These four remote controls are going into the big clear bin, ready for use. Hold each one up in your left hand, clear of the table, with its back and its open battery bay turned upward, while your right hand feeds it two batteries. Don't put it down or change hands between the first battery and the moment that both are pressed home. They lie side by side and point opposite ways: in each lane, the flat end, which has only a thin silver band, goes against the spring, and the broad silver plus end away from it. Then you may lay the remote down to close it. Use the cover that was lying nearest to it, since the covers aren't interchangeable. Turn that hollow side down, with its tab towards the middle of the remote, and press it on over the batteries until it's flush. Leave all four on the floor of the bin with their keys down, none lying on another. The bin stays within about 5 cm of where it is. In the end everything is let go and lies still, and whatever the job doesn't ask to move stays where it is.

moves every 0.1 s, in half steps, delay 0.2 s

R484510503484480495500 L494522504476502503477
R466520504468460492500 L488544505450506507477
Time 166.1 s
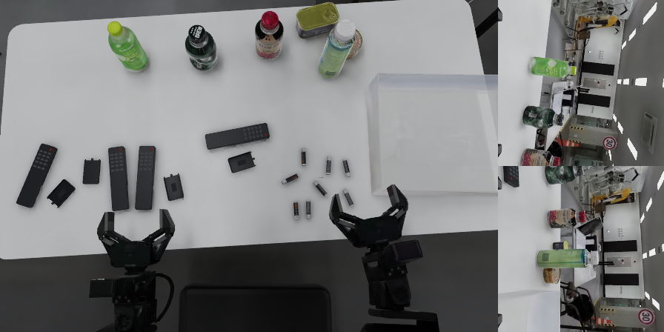C579 R552682282484512598599503516107e560641151 L439681272495497600599488505107e435639147

R464512506461442482500e628490533 L480540501435508511460e401468471
R458514508455432476500e648488572 L478540501427510512473e386476506
R461508512460426464487 L490536505441516513482
R459506514462426462487 L487536509453514510493e445502549
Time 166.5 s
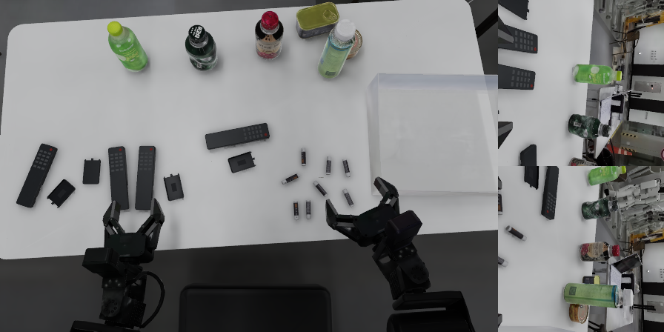C579 R545688282456539581589504546107e573639156 L436692273497535594600494506071e427636144

R465506518468426454470 L487512515480506505500
R467506520475426451477 L491494514
R469508518481428447464 L498496504
R469510520487426443475
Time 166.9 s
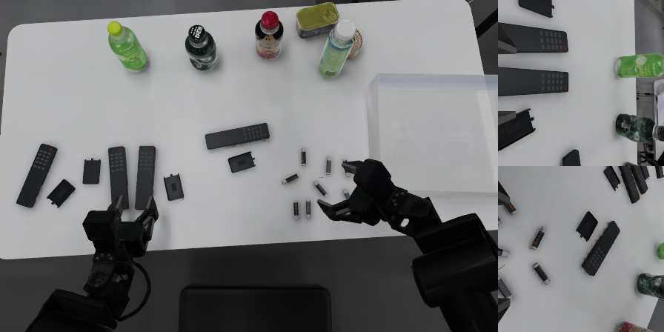C579 R537692282441573534552503585082e593634183 L434698274501559581600500499058e416635150

R467512518495426442464
R465512520501426442476
R457514516507432446478
R457516518513436451488
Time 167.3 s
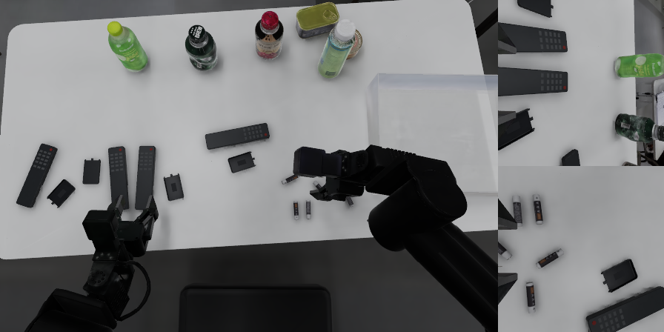C579 R531696283468595500501501600039e592625212 L434698274501559581600500499058e416635150

R455520512508456468493 Le488496503
R453520514505476482500 Le488496503
R476512509503490490500
R490502501
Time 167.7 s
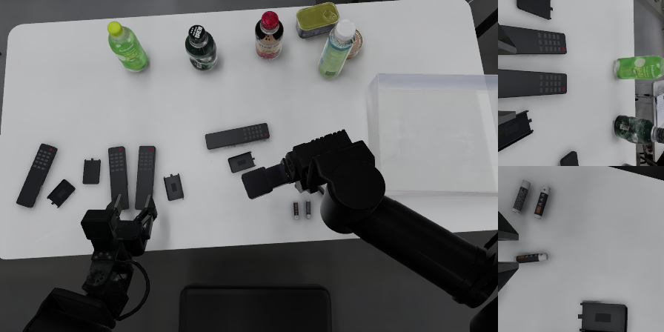C579 R522701286497600499464500593023e580621226 L434697274501559581600500500058e415635150

hold
hold
hold
hold
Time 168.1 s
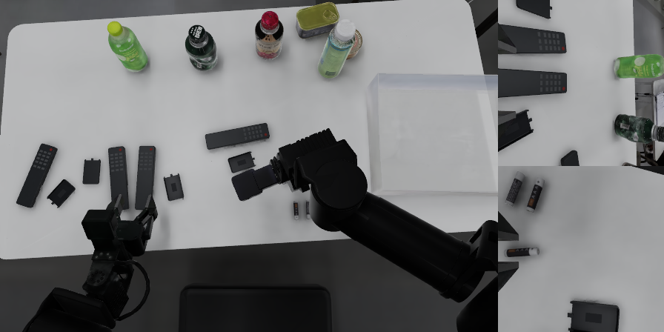C579 R520701286500600500462500592022e576621228 L434697274501559581600500499058e414635151

hold
hold
R500522500500492500500 L501526512500500500490
R498542502500486500500 L503550524500498500490
R500542500500492500500 L505550522500498500493
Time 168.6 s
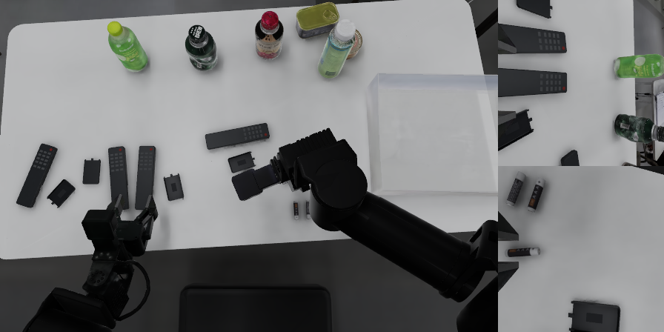C579 R520702287500600500460500592022e576621228 L434698274501559581600500499057e415635151

R498532498 L507536520
R498524496 L505526514
R496520496 L505518512
R496512496500500502492 L504508506e493500512
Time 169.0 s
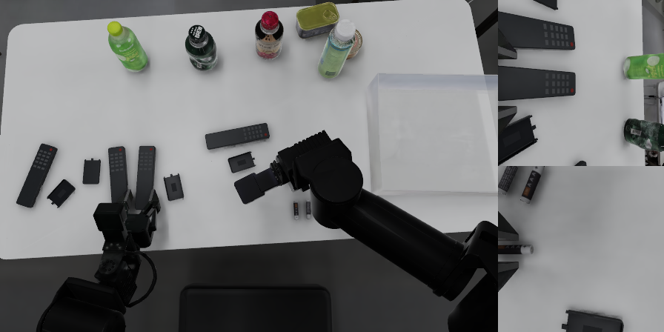C579 R520709287500600500456500590022e574622228 L434708279500559581600500500048e417638157

R496504496500500502492 L504502502e490498505
R496502496500500500495
hold
hold
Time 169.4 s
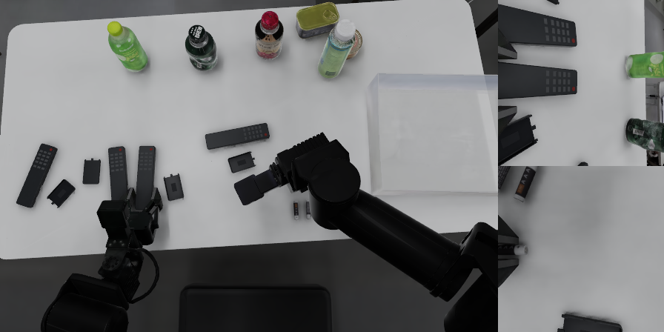C579 R520711287500600501456500590015e573622227 L435709279500559581600500500048e417639158

hold
hold
R498500498498500500485 L500500500500500500474
R500500500498500500485 L500500500500500500474
R502500500500500500491 L500500500500500500483
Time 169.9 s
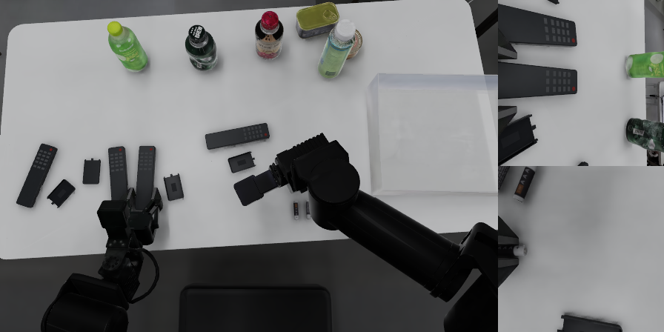C579 R519711287500600500456500590010e573622227 L435709279500559581600500500040e417638158

R502500500500500500491 L500500500500500500485
R502500502500500500491 L500500500500500500485
L500500500500500500485
hold
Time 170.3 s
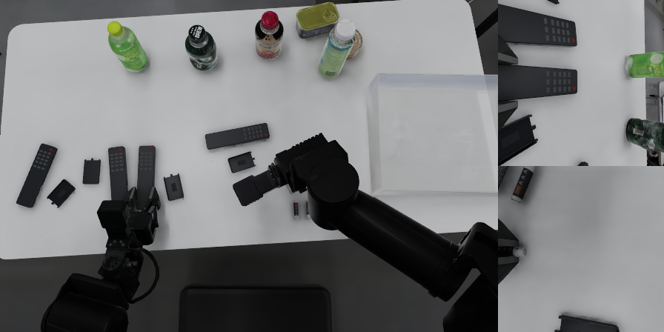C579 R519711287500600500456500590010e572622227 L435709279500559581600500500038e417638158

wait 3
L502464500500502502490
L504428500502504504490
L508418502511522521490
L512434499516540537490
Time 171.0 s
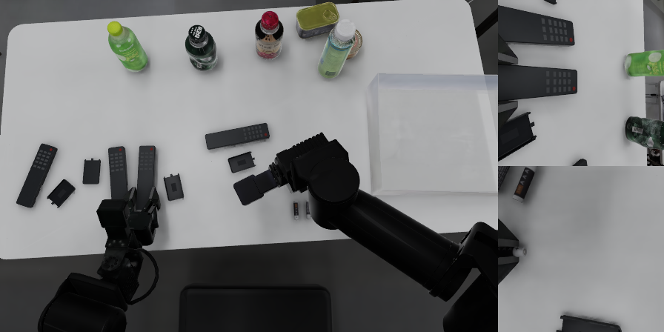C579 R519711287500600500456500590010e572622227 L436705279500559581600501499038e415637158

L526442493521554551490
L536438492527560559490
L545446490531560564490
L544450492535558564490
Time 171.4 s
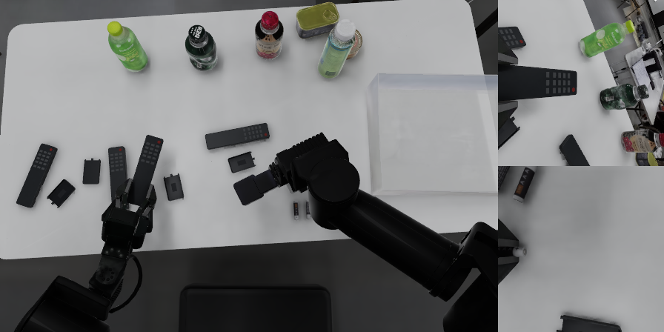C579 R519711287500600500456500590010e572622227 L439690280509548587590533473038e402631158

L544454494539554564490
L542454496541552564490
L542456496545550562490
L540454498549546563490
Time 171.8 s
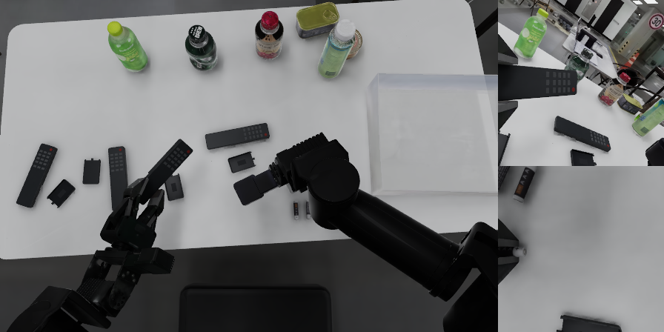C579 R519711287500600500456500590010e573622227 L448679278527532591547578459038e389622165

R500460500 L540458498553540563490
R500422500500500502491 L540458498557538561490
R497382512497496510491 L544464496561534557490
R501364514495492516491 L546464498565530555490
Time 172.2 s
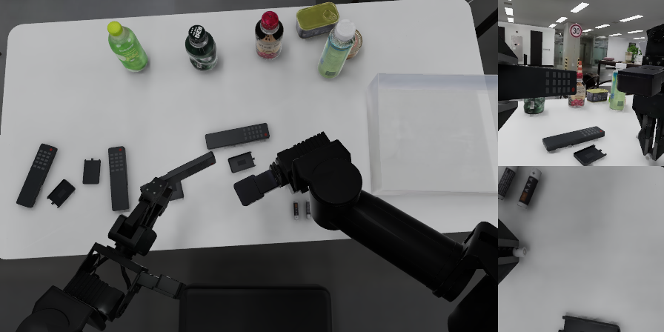C579 R520704286500600499456501590010e576620228 L458669277548512587487599493038e384618173

R505356522495490518491 L552468499567526552490
R505356520493488520491 L558468499572522550490
R487360511493488520491 L564476499574516546490
R472362501493490518491 L570478498576514542490
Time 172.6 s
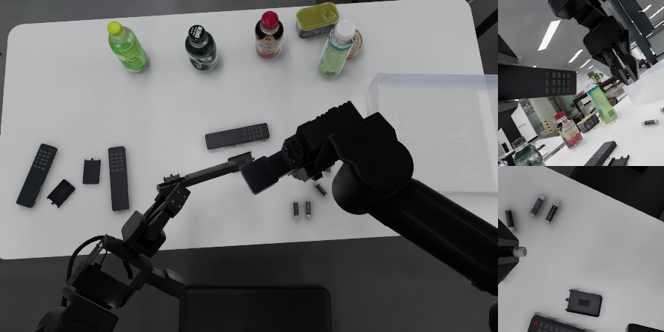C579 R520676288488599491449501586010e585613230 L469662275565493576453575547038e388622177

R435396473493490516491 L576482498576510536490
R412428453493490514491e483478525 L580484498578506532490
R409458445495492510491e477480525 L574488500563502523490e589554525
R428474458 L562488505545498512490
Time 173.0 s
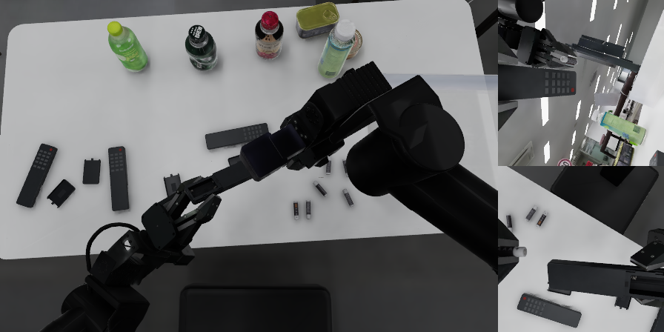C579 R512656285478596485445501584010e586608233 L482659274575476562444528578038e398630182

R457488472 L530488508524498503490
R483496487 L508494508
L498494504
L500494502
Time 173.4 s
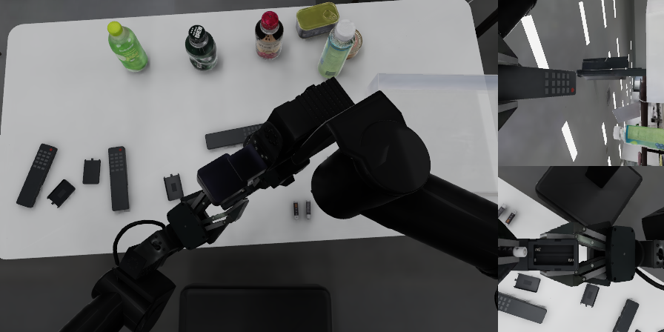C579 R500652278476596484443499582010e582606236 L492657273578468554443500582038e411637185

L500494502
L500494502
L502496502
hold
hold
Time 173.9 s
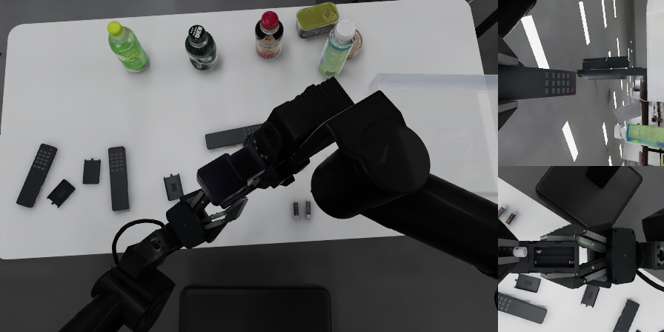C579 R500652278476596484443500582010e582606236 L492657274578467554443500582038e411637186

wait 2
R477492483
R454484468
R452490467
R463502476e483482517
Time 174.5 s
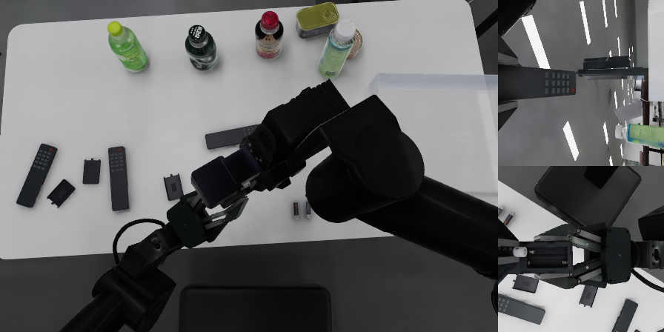C579 R497651276476596484444500583010e581606237 L492657274578467554443500582038e411638186

R481512485e493478514
R492512496502500496491
R498510500
R498504502
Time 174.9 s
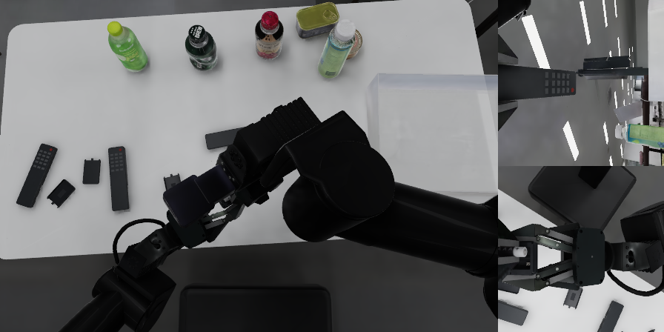C579 R490651271476596484443500582010e578604239 L492657274578467554443500582038e411638186

hold
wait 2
R500500502500500502514
R500498500500500502508
R506486504500500500505
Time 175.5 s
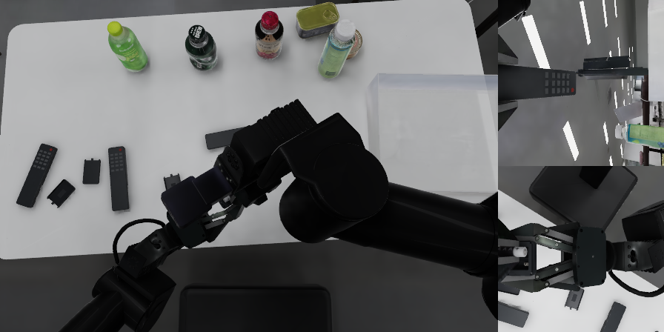C579 R490652271477596484443500582011e577604240 L492657274578467554443500582038e411638186

R510474509e511472511
R507478510500502500483e509470513
R505490512502502500483
R500508502500500500492
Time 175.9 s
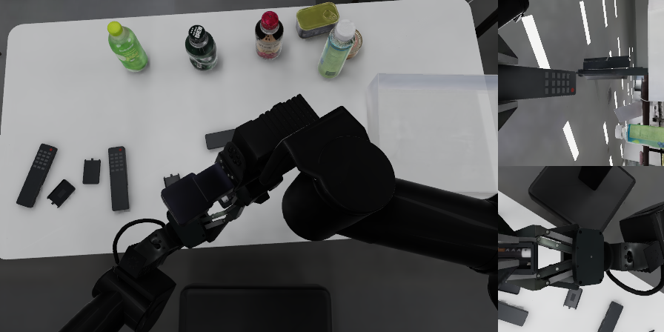C579 R491649272477596483443500582013e578602240 L492657274578467554443500582038e411638186

R496518500
R492520494
R491518489e496496502
R492514492e498494504
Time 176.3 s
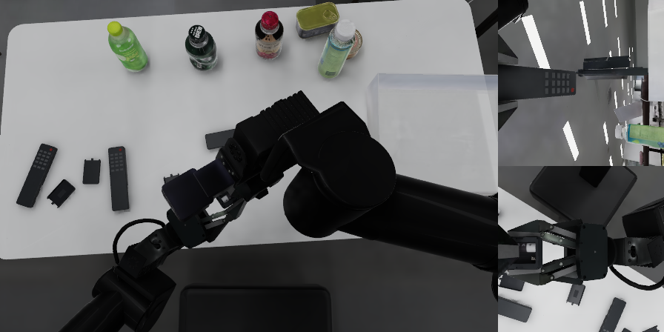C579 R490650273477596484444500583000e578601241 L492657274578467554443500582038e411638186

R496510496
R496506496
R498504496
hold
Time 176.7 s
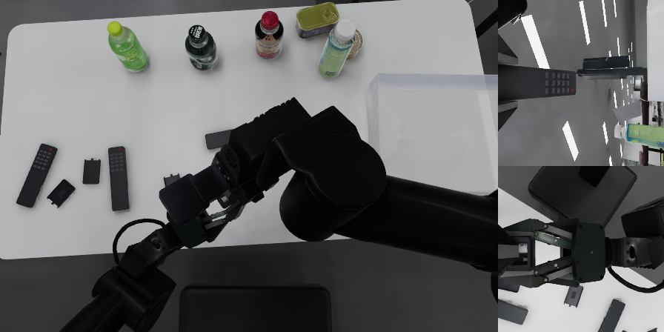C579 R489652272477596484444500583000e577600241 L492657274578467554443500582038e411638186

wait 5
R523486515
R546470534
R583478558502500498500
R603496565504496498500
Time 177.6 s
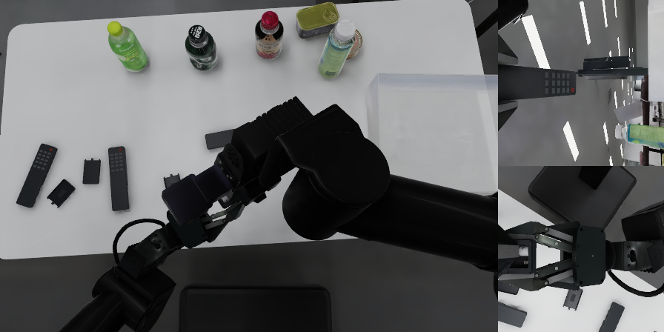C579 R492652272477596483443501582000e579600241 L492657274578467554443500582038e411638186

R615514564506482494514
R615520562509466490507
R613536558513458489507
R611548556515454487500
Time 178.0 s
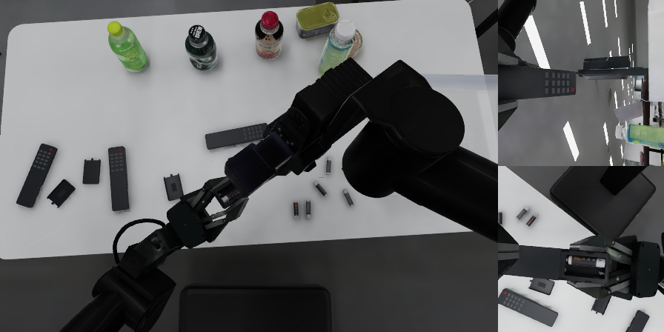C579 R511652284481597483433500574005e589596239 L492657274578467554443500582038e411638186

R592574541515452489507
R573592530515450491506
R551608513515450491509
R540616506514454493507
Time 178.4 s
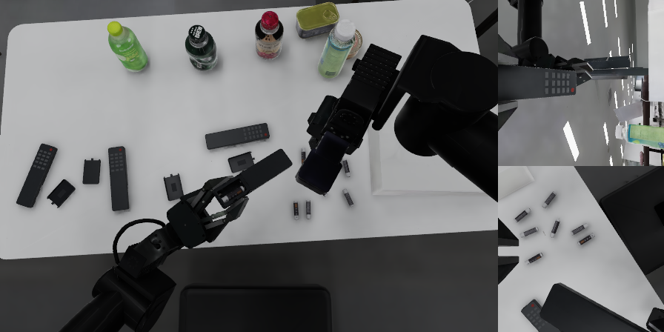C579 R531665293493599490411498545012e590594238 L492657274578467554443500582038e411638186

R534612502510460495506
R532606500508468494500
R526586501504484496500
R522570499
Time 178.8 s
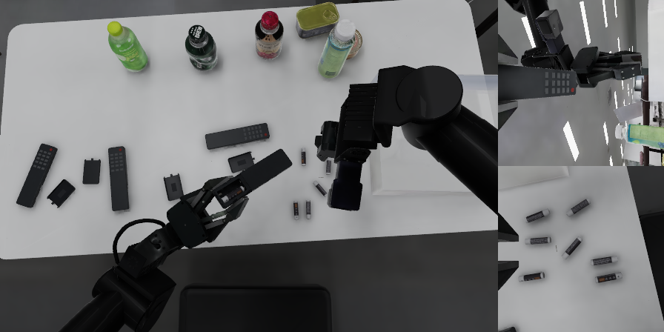C579 R539689295499600499401499514021e583598240 L492657274578467554443500582038e411638186

R514536501
R506510498
hold
hold
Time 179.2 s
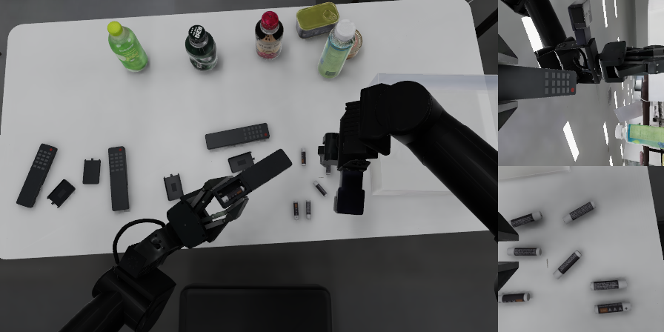C579 R542701295500600500400500509022e577602241 L492657274578467554443500582038e411638186

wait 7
R498522502
R498544500500504500500
R498548492
R502540492
R502528494
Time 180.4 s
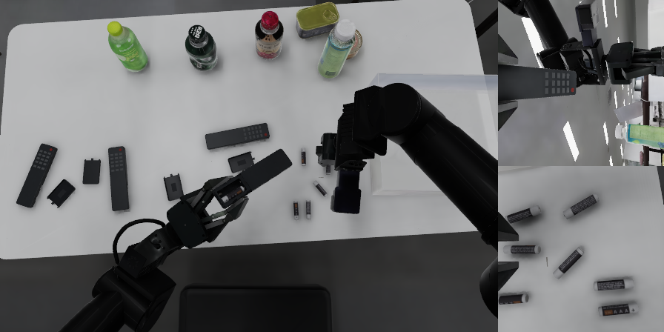C579 R542705296500600500401500511022e573603241 L492657274578467554443500582038e411638186

R502522494
R502514496500500500492
R500508496500500500492
R502504496500500500495
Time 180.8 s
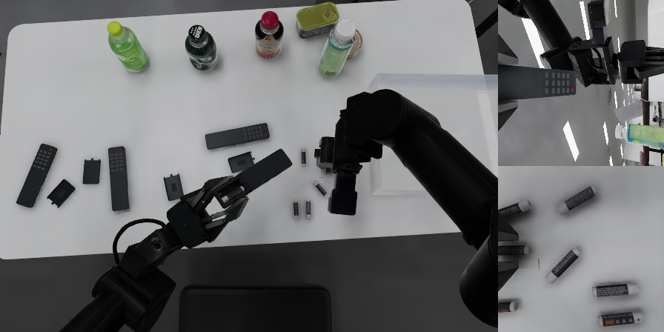C579 R542710295500600500401500511020e569605241 L492657274578467554443500582038e411638186

R504504496
R504504496
R504504496
R504502498498500500486
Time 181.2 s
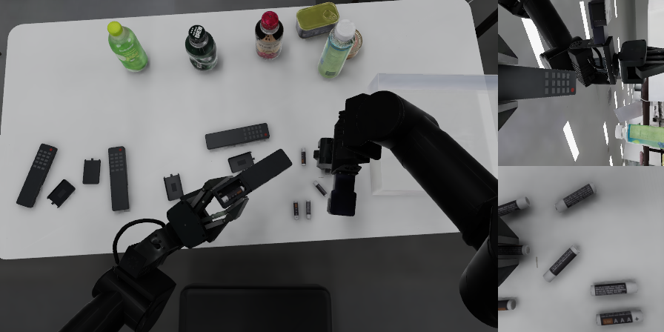C579 R542710295500600501401499511015e569605241 L492657274578467554443500582038e411638186

R502502500498500500486
R498500500500500498491
R498500498500498500491
R500500498500500502491
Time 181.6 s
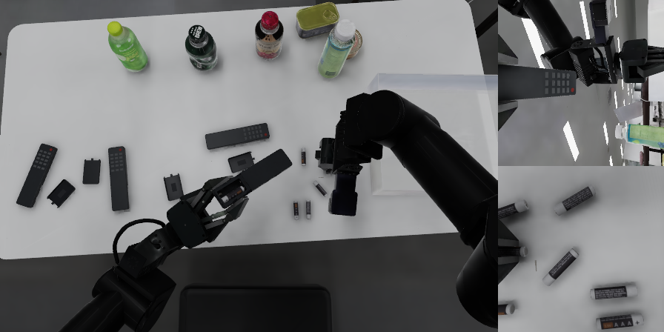C579 R542711295500600500401500511010e568606241 L492657274578467554443500582038e411638186

hold
hold
hold
hold
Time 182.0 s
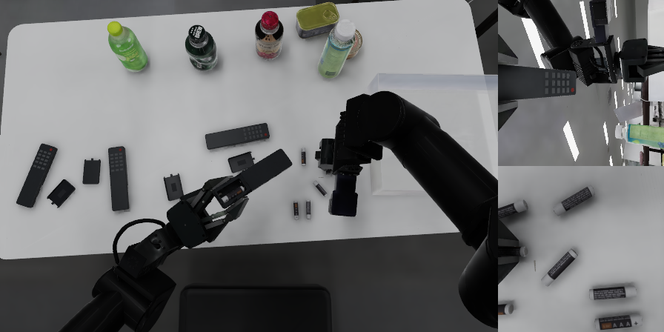C579 R542711295500600500401500511010e571605241 L492657274578467554443500582038e411638186

R496462500
R496422500
R487384509496518502491
R477366511492534504491
R469362510490542507491
